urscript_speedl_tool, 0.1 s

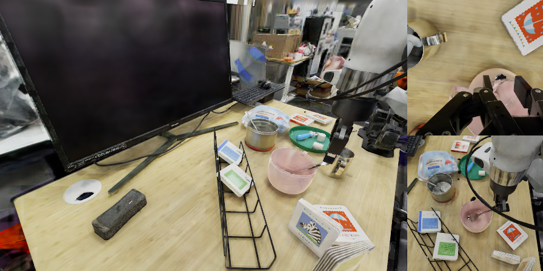R 339 301 405, 1 100 -1, -57 -1 -82, 34. Camera 439, 2 53 85, 100 -3 0

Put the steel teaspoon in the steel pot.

speedl(in_tool([-0.001, 0.001, 0.021, 0.00, 0.00, 0.00]), a=5)
rq_move(158)
